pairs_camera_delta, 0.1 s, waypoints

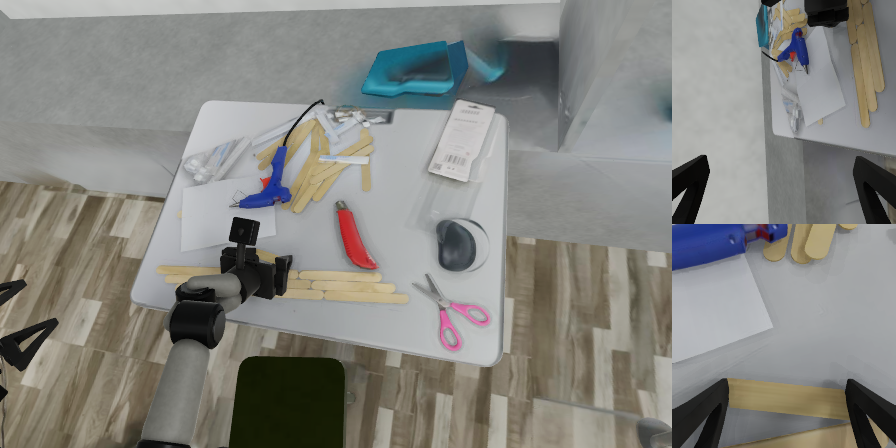R -126 63 798, 33 -33 88, 94 17 -29, 75. L -446 122 612, 69 -51 52, 4 74 67, 89. Camera 729, -20 -39 -90

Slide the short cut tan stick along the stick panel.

R: position x=-1 y=-2 z=-1 rotation rx=-0.3 ry=-0.7 rz=-0.4 grip=+14 | L: position x=+10 y=-4 z=+7 rotation rx=-0.8 ry=+1.0 rz=-0.8
